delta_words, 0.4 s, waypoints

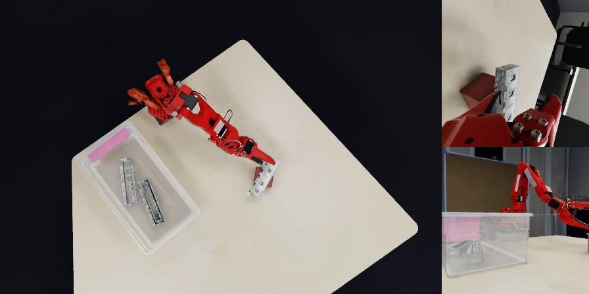R 114 1349 207, 72 53 -44, 50 -84 -19, 50. Camera 1436, 0 98 18, 100 0 0

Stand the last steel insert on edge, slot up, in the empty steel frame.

R left 2 down 14 away 10 tipnear 6 ccw 1 tipright 14 close 6
